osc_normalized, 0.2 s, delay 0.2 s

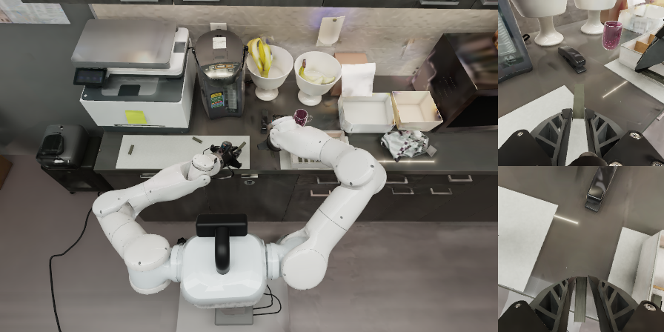R 518 -175 94, 37 10 -92, 31 -95 2, 12. L 501 -30 98, 66 -52 -54, -62 -79 0, 13. Camera -158 -44 1167, 48 -3 -88, -3 -100 2

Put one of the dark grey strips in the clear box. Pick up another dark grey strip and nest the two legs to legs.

[-0.007, -0.113, -0.004, 0.016, 0.018, -0.144, 0.81, -0.013, -0.154, 0.003, 0.002, -0.002, 0.031, 0.83]
